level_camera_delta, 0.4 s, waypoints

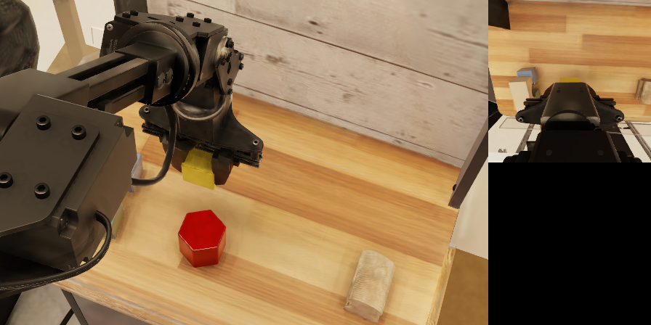R -35 555 316, -1 100 2, 94 1 -33, 29. Camera 640, 0 87 49, 100 0 0

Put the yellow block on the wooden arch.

R449484503500497500471
